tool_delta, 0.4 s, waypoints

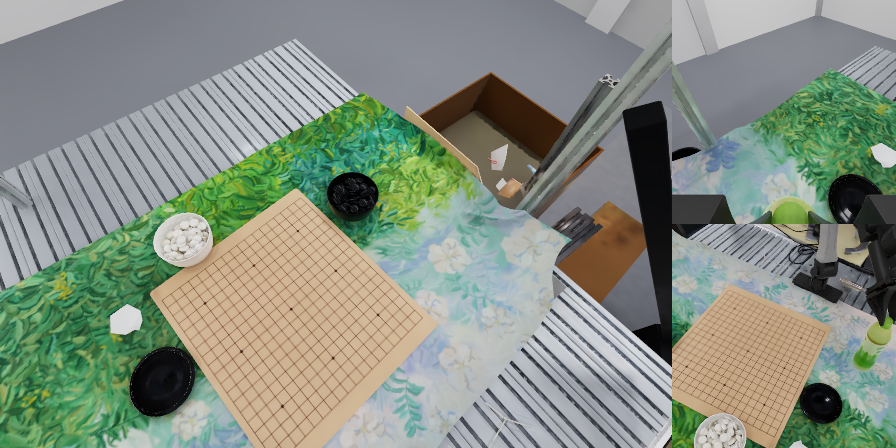R -282 544 -84, -88 47 9, 9 -2 100, 28. Camera 805, 0 87 49, 100 0 0

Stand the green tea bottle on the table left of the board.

R474474521504497500490
